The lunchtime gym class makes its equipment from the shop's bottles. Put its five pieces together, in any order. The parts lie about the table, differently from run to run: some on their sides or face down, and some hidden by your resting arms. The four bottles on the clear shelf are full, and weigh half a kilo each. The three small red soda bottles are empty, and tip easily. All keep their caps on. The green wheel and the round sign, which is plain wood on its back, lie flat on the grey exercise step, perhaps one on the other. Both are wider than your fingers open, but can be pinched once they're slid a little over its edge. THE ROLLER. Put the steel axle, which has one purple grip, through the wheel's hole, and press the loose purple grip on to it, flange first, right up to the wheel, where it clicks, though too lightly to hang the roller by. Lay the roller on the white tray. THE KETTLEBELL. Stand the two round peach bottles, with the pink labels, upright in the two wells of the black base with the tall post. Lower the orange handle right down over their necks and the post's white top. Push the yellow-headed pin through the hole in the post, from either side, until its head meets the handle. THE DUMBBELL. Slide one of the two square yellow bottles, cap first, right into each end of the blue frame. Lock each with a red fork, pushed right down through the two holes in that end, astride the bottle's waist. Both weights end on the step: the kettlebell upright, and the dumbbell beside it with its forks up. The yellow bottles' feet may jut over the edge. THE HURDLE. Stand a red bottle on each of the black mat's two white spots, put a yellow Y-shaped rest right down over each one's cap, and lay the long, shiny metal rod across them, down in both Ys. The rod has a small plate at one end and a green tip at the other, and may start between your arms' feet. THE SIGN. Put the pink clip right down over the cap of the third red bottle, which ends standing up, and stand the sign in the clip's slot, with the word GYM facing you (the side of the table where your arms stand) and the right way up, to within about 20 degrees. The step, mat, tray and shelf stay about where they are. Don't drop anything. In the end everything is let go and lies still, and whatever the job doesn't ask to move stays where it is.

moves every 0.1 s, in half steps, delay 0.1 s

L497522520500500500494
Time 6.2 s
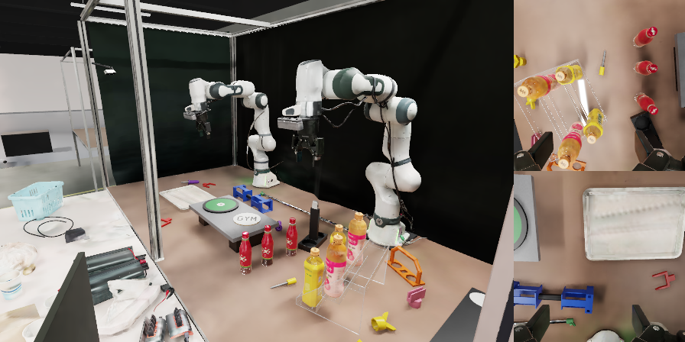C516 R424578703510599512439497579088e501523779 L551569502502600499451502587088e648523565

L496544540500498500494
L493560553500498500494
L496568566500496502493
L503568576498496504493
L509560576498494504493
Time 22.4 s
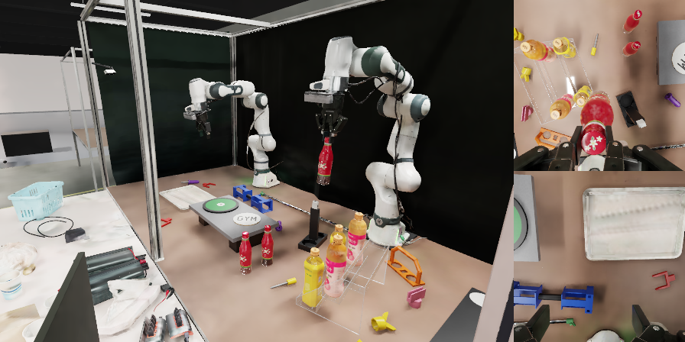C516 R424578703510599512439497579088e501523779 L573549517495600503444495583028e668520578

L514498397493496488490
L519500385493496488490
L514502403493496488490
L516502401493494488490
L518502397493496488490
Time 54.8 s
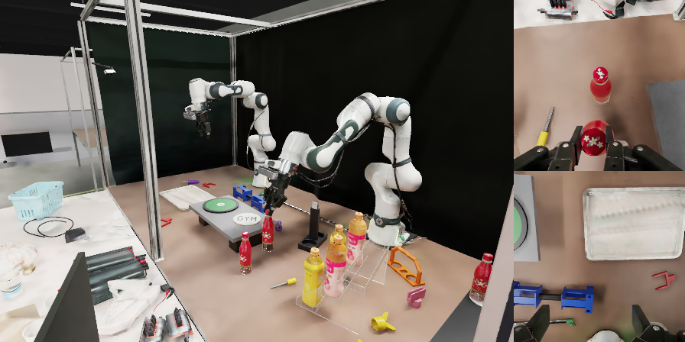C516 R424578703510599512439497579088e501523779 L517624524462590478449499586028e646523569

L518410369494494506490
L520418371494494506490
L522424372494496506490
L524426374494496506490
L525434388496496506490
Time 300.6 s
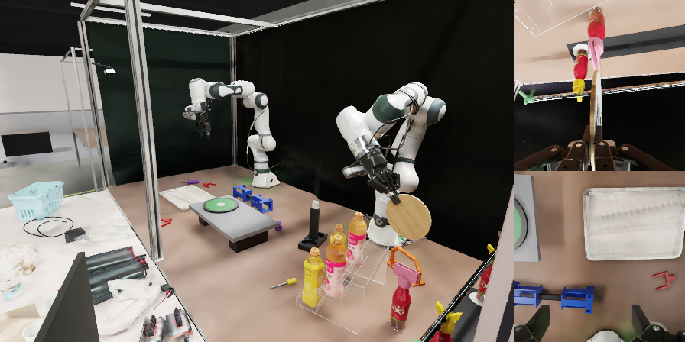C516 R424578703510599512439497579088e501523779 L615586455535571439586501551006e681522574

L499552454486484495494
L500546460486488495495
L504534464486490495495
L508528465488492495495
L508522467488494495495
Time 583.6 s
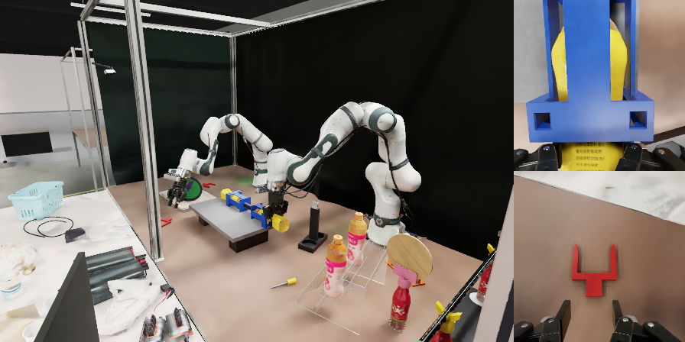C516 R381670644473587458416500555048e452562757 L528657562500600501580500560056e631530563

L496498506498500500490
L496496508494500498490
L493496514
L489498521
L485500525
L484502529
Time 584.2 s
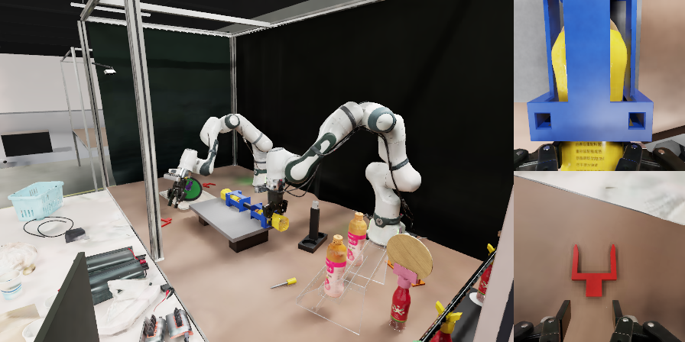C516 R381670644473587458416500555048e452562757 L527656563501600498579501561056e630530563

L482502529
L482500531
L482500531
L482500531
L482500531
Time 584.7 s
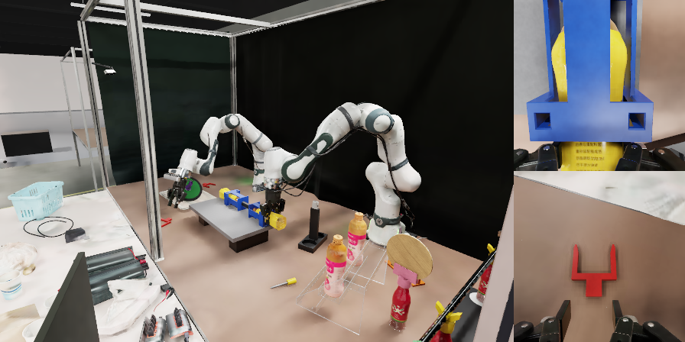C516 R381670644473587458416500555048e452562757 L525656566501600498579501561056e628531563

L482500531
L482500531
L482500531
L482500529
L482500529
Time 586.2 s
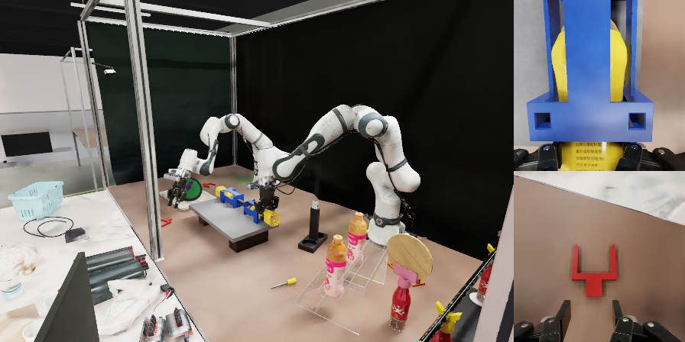C516 R381670644473587458416500555048e452562757 L518656575501600498579501561056e623534563

L495500514
L497500512
L497500512
L497500512
L497500510
L498500508
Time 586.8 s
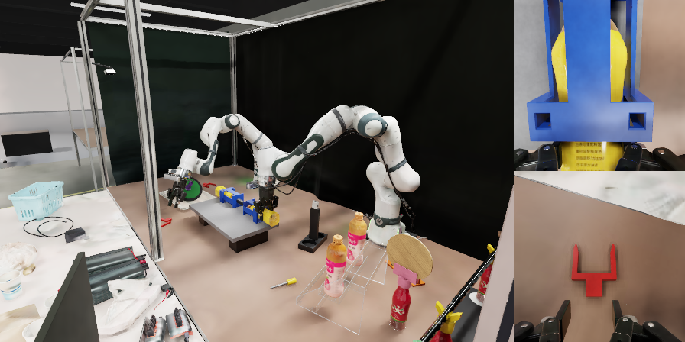C516 R381670644473587458416500555048e452562757 L518656576501600498579501561056e623534564

L498500508
L498500506
L500500506
L500500504
L500500504
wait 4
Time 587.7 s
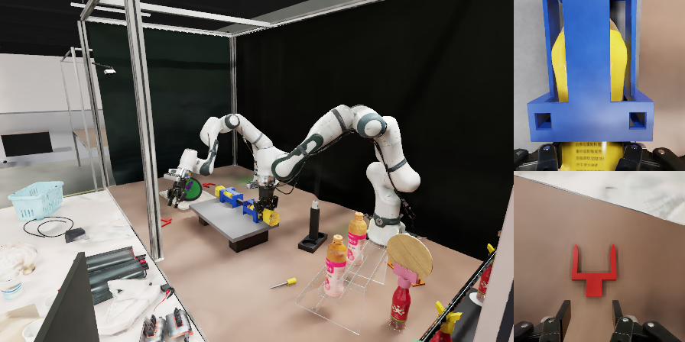C516 R381670644473587458416500555048e452562757 L517656577501600498580500560056e622534564

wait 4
R495518490
R489538481
R482554473
R478560469
R478550473
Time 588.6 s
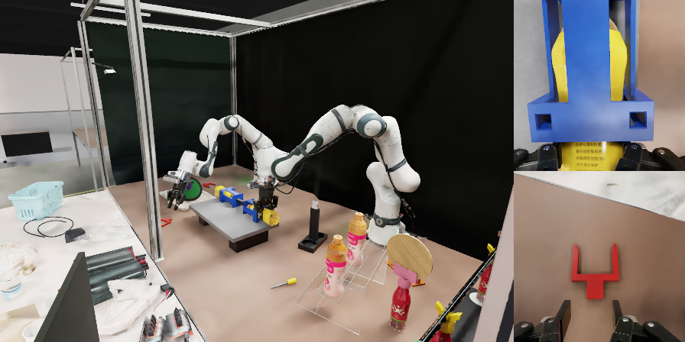C516 R380674642474587458417501555048e451565756 L517656577501600498580501560056e622534564

R478540475
R479532479
R483518487
R485516489
R487516491
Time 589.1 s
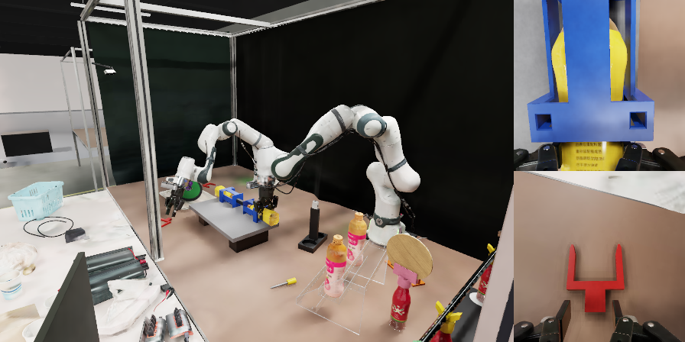C516 R378681638474587457417502555048e449574752 L517656577501600498580501560056e622534564

R488516493
R488518493
R488518493
R490516495
R492514496
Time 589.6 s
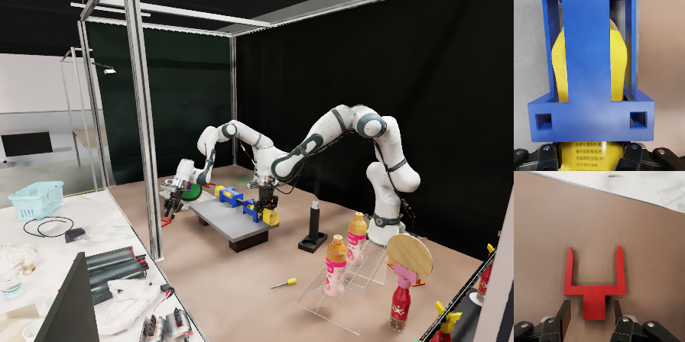C516 R376684636474586457417502555048e449577751 L517656577501600498580501560056e622534564

R492512496
R492508498
R494506500
R494504502
R496504502
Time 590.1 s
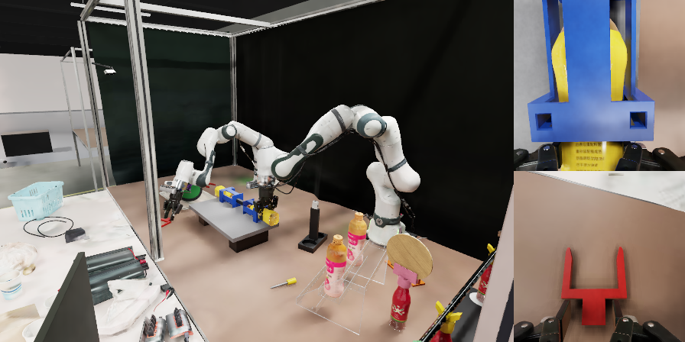C516 R376686635474586457417502555048e448579750 L517656577501600498580501560056e622534564

R496502502
R496502502
R496502504
R496502504
R498502504
R498502504
R498502504
R498502504
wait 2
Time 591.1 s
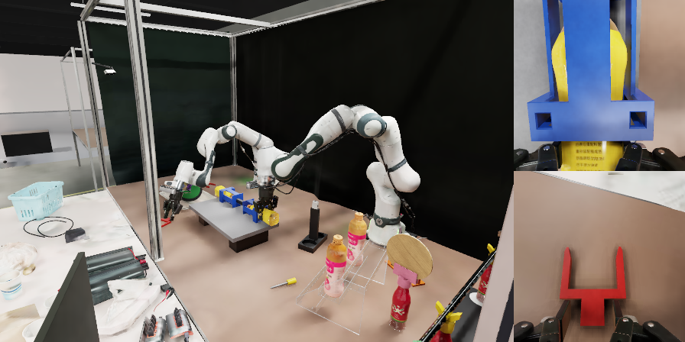C516 R375686635473586457417501555048e448579750 L517656577501600498580501560056e622534564

hold
R498498500500500502460
R498498502500500502460
R500490502500500500460
R500484500500500500471
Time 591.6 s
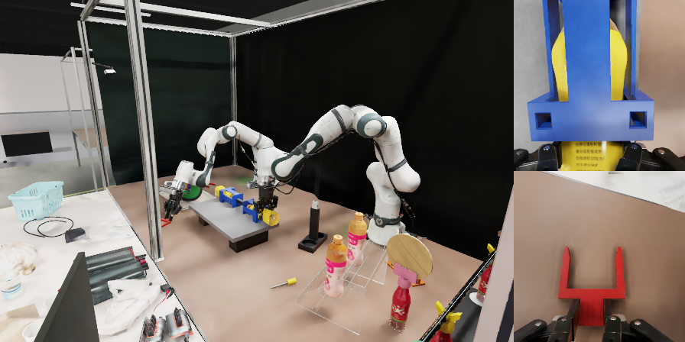C516 R375686636472587458416500555027e449579749 L517656577501600498580501560056e622534564

R502472500500500500474
R502460502500500500474
R506440502500500498474
R508422504
R510410505
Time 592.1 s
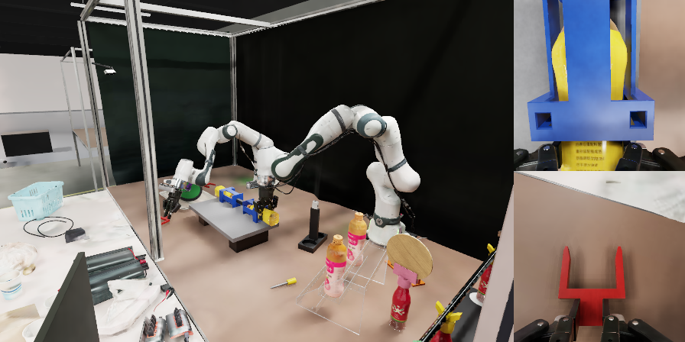C516 R374682635471586458416498555026e449577749 L517656577501600498580501560056e622534564

R513404511
R517430515
R521460519
R525486519500498494490
R527500518500498492490
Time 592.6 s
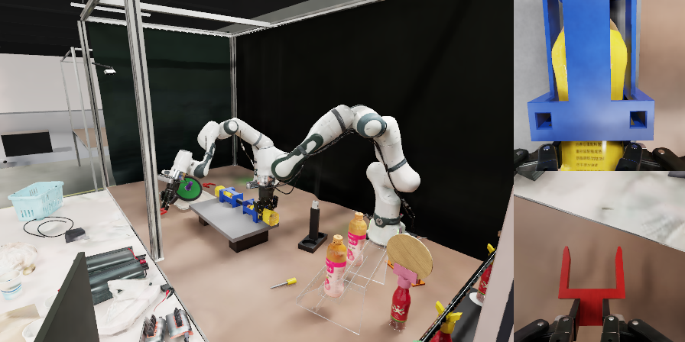C516 R372668634469586459417497555026e451571751 L517656577501600498580501560056e622534564

R525502515500498494490
R523502511498498494490
R521500509
R518498507
R518496507
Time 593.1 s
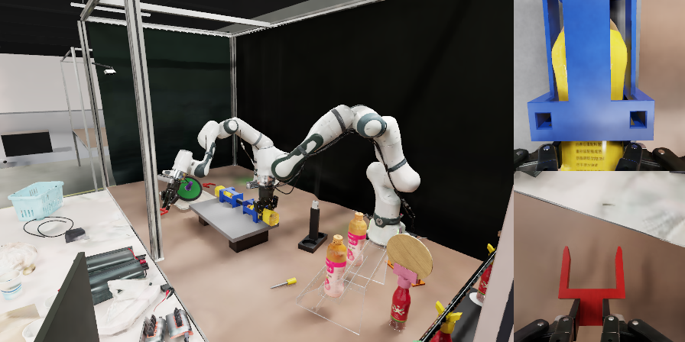C516 R373669635470586459416497555026e451570752 L517656577501600498580501560056e622534564

R518496507
R518496507
R518496507
R518496507
R516496507
R510498505
R506498504
hold
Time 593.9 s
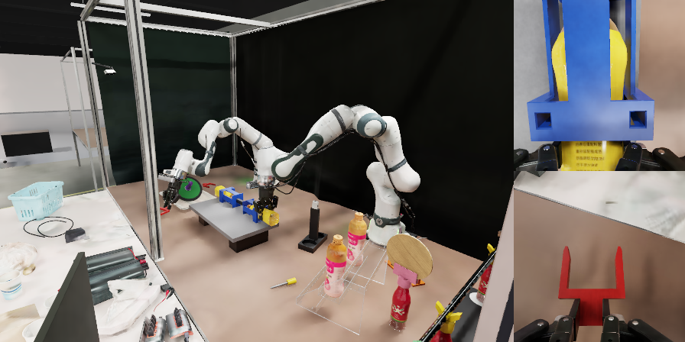C516 R375668636472586458416500554026e451569754 L517656577500600498580501560056e622534564

hold
hold
hold
hold
R504470496498504496490 L500500500500500500516
R510442493498506494490 L500500500500500500516
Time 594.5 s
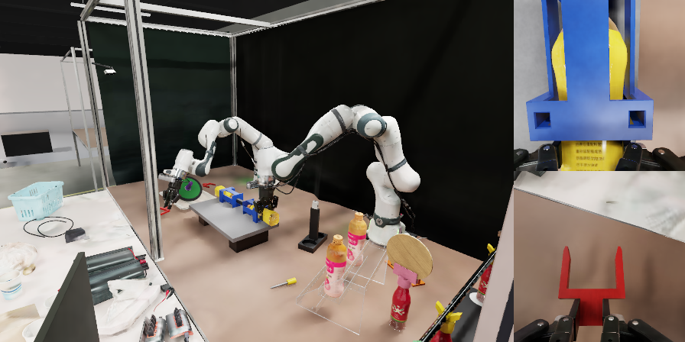C516 R375668636473586458416500555026e451568754 L517656577500600498580501560056e622534564

R514416495498508492490 L500500500500500500516
R512430501502506494490 L500500500500500500514
R516428505502508492490 L502498500
R518428505499510490490 L502496502
R520422503497512486490 L502492502
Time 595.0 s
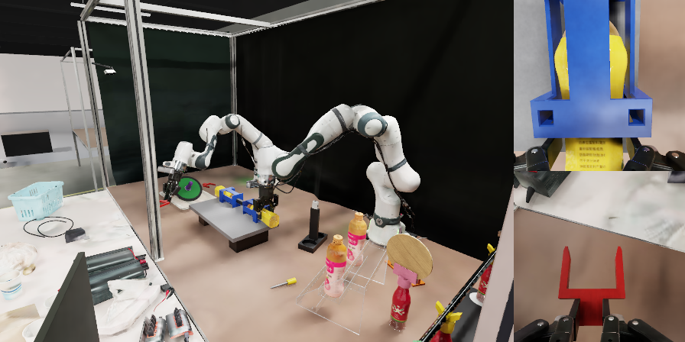C516 R377655633474586456418505557026e453562756 L517655577500600498580501560072e623534564

R514442505499512490490 L502494500
R514436507499514488490 L502486500
R518432505497516484490 L504480498
R520420501495520482490 L506474498
R514438503497516486490 L506478498
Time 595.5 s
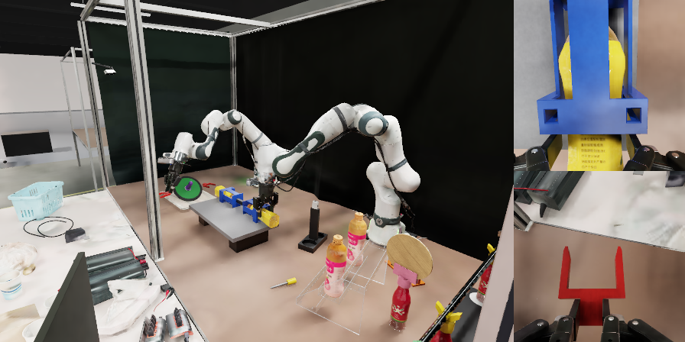C516 R381641632479586454422513561026e456556759 L517652577499600498580502560072e625533565

R522420501497522480490 L504456498
R534402494494528474490 L502436500
R553390485492534466490 L521410483500496496500
R565382478490538465490 L536394464500492496500
R565402476492536466490 L553404447500488498496
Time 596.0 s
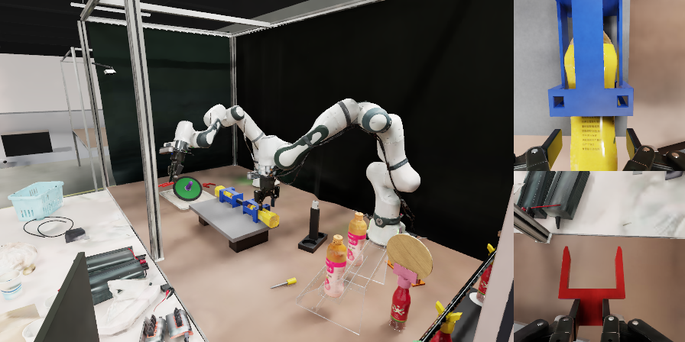C516 R389624630486587452433527569026e460549762 L519642577499600499579501561072e630530568

R559426476494534468490 L562422436498484498500
R551448477494532470490 L570446438498484498500
R547464477494530470490 L574462439498480498500
R549474475496530470490 L574468439500478498500
R551476475496530470490e523490485 L574468437500478498500
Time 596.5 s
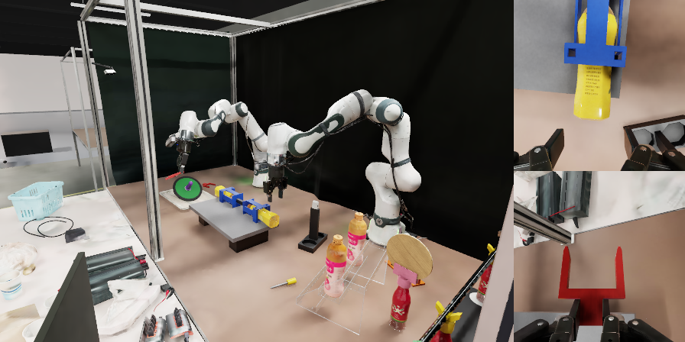C516 R403611625494586449452542577026e466544762 L529628567499600499573501569068e644524574

R553480475498530472490e525490484 L574466433500474498495
R553480475498530472490 L576464433498472498495
R551484479500530474490 L574466435498470498495
R551486479500532472490 L574466437500468498500
R551490479500532470490 L574466439500464500500
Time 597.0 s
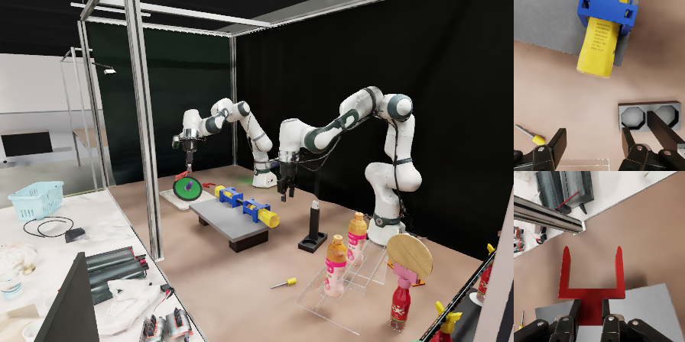C516 R416609620503585447472552581026e469542760 L542622555500600499561501580063e655521580

R545492481500530474490 L565468446500464500500
R549492479502530472490 L567468446500460500500
R555492477502532470490 L567466446500456498500
R547492479502528474490 L557472454500460498500
R551492477502528472490 L557470452500460500494
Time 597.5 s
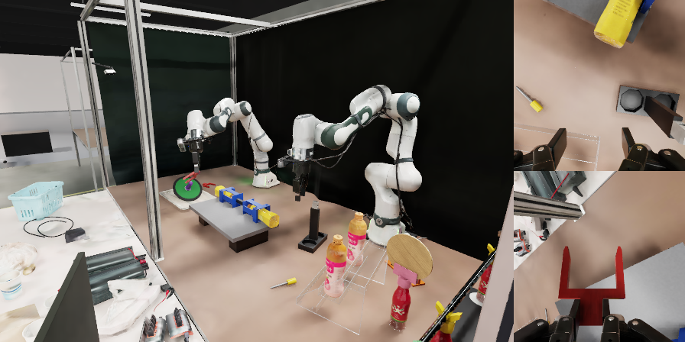C516 R428609615511583446495555583026e471541759 L554617544499600499543501590063e664521586

R555490475502530468490 L561470450500456500494
R547490477502528472490 L553472457500462498494
R551490475502528472490 L557470452502460498500
R554490473504530470490 L559468450502458500500
R548488473502526474490 L555470455502462500500
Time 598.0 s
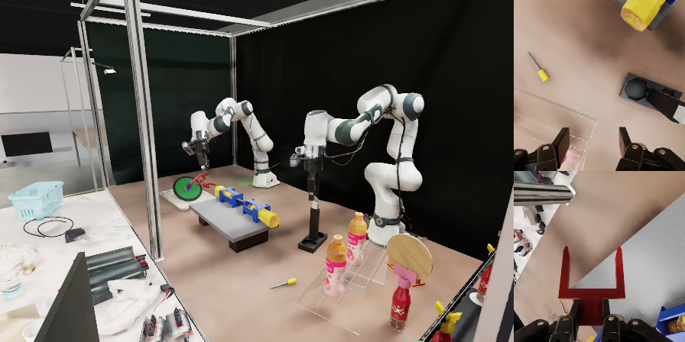C516 R439609611518581445517553583026e473541757 L565612535499600499522501597058e670521590

R552488471504526474490 L559468450502462500500
R554488469504526472490 L563466448500460498500
R554488469504528472490 L563466446500460498500
R558490466504528472490 L567464444500462498500
R560490464504528472490 L570464440500464498500
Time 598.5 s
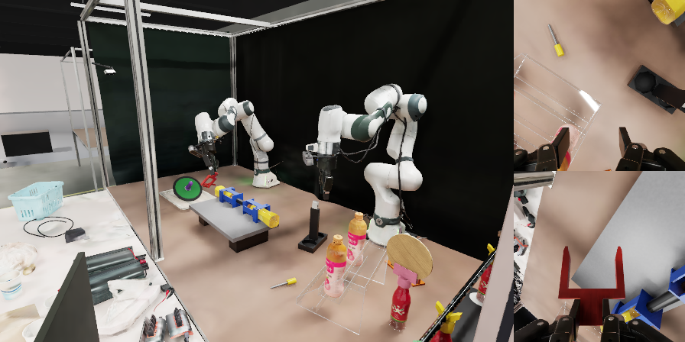C516 R452609607526579444536546581026e475541755 L576607525499600500502500600058e674522594

R560490462504526472490 L572464437500466498500
R566490460506526470490 L574466433500470496500
R570490458506526470490 L576468431498472496500
R571490454506526470490e520508471 L576470431498474494500
R573492451506526470490 L574474433496478492500
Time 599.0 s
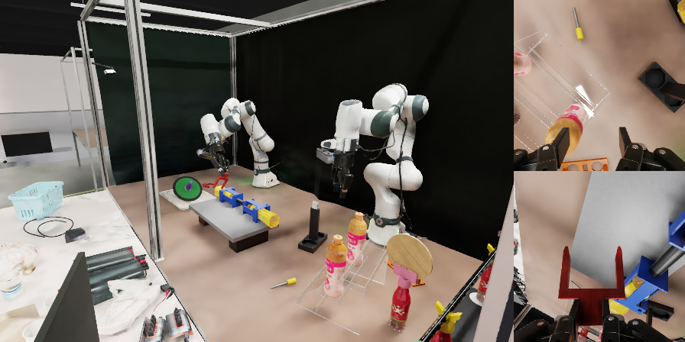C516 R467608602533576444554534577026e478541753 L588602515496600502485498599058e677523596

R573494449506526472490 L570478436495480490500
R573494447506524474490 L566482438495484490500
R547496457505520482490 L551486451495488490500
R547498455505518482490 L543494457495492490500
R551500453505518480490 L538500462495494490500
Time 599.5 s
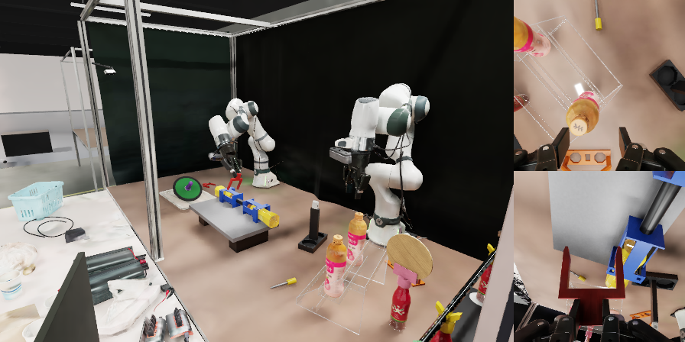C516 R483608597538573443566522572026e482541749 L597599507495600502475497597058e678523597

R563502446507520478490 L538506462495494490500
R547500451505516482490 L534508466495496490500
R553500447503514484490 L528506470495498490500
R557500442503514482490 L520502473495500490500
R566500438505516480490 L516500473495500490500
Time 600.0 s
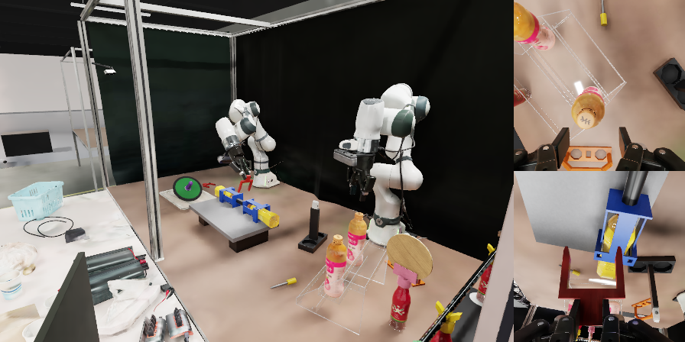C516 R496609593541572444572512568026e484542746 L600600505496600502472497596058e678523597

R549500443503514484490 L516498473493500490500
R550506439503514484490 L516498473493500490500
R548512439503514484490 L516498473495500490500
R545514441503514484490 L514498473495500490500
R537524446501512486490 L514498473495500490500
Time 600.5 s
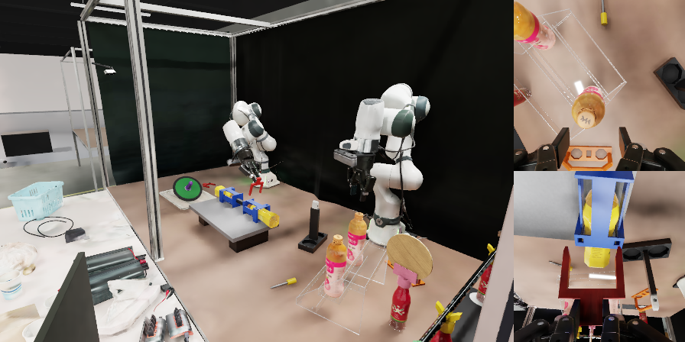C516 R508611588544570444576504565026e487544741 L601601505496600502472497596058e678523597

R525528450499510490490 L514498473496500492500
R511524455500508492490 L514498473496500492500
R502524460500508494490 L514498473495500490500
R496520464500506494490 L515498475495500490500
R492514466500506494490 L515498475495500490500e487496491
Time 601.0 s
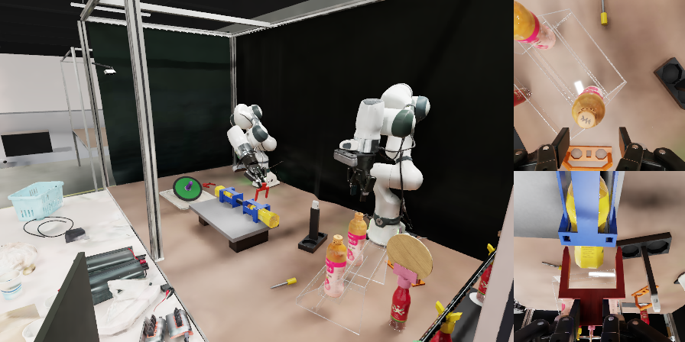C516 R514617585545569443577501563026e488547738 L601601505496600502472497596058e678523597

R492512466500506496490 L515498475495500490500
R492512468498506496490 L515498475495500490500
R492514468498506496490 L513498477496500492500
R494512468498506496490 L511498477496500492500
R496514470 L509498479496500492500
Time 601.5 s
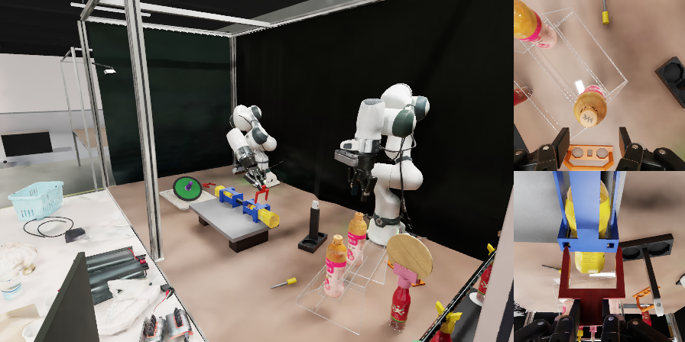C516 R513620585545569443578500562026e487549737 L601601504496600502472497596058e678523597

R496514472 L509498479496500492500
R498510472 L507498482496500492500
R496506472 L507498482496500492500
R496502474 L507498482496500492500
R496500474 L507498482496500492500
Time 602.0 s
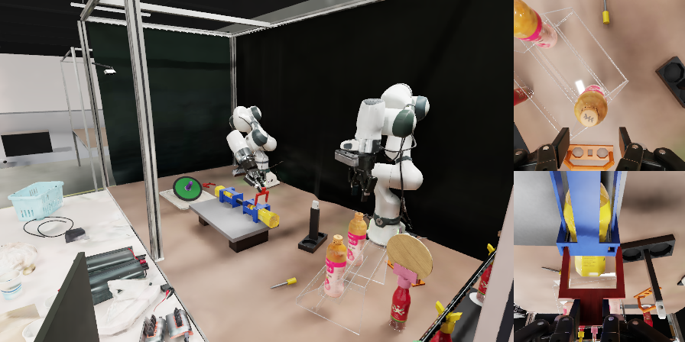C516 R513622585545569443579500562026e487550736 L602601504496600502472497596058e678523597

R496500474 L507498480496500492500
R496500474 L505498484498500494500
R496500474 L499498486
R497500476 L497498488
R497498478 L497498488
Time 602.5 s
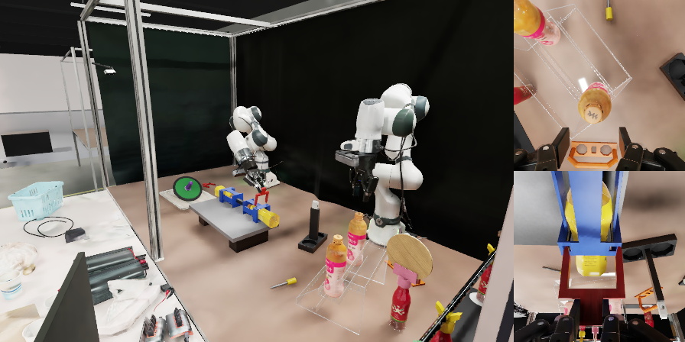C516 R513622584545568442579500561026e487550736 L603601503498600500473499596058e678523597

R499498484 L497498488
R497498490 L497498488
R498498494 L495498490
R498496494 L495498490
R498496494 L496500494
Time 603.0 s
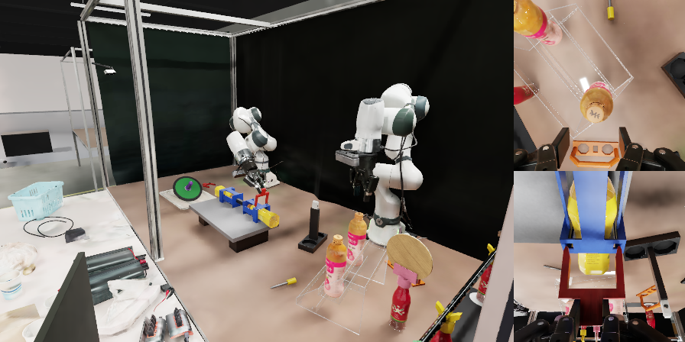C516 R513622582545568442579500561026e487551734 L603600502499600499473500596058e678523597

R498496496 L496502496
R498498496
R498498496
R498498496
R498498496
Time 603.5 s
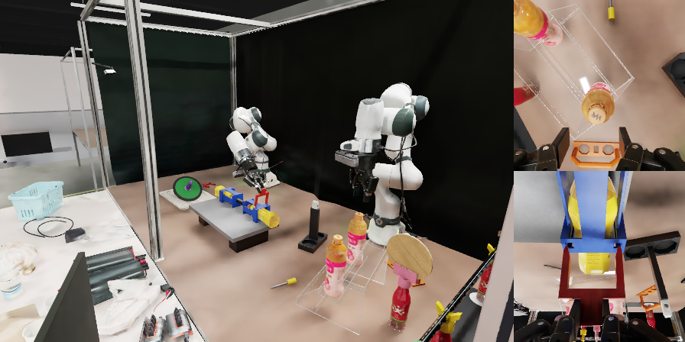C516 R513622582545568442579500561026e487551734 L603600501499600500473500596058e677523596

R498498496
R498498496
hold
hold
hold
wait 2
